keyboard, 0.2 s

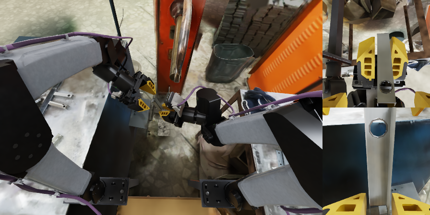R 2 476 231, -87 35 35, 35 -7 93, 19. L -46 408 238, 71 67 -21, 32 -4 95, 55. Camera 539, -1 89 45, 100 1 0

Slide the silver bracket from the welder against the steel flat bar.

R> x7 L> d4 f4 s1
